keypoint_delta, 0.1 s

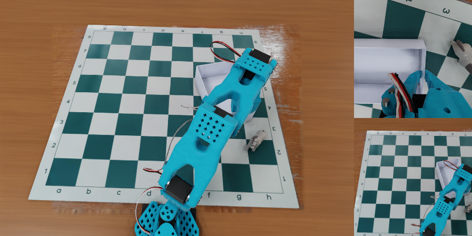R 128 437 301, -4 100 2, 24 2 -97, 2. Camera 476, 1 84 54, 100 -2 0

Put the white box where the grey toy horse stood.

R499490502498501491496500500
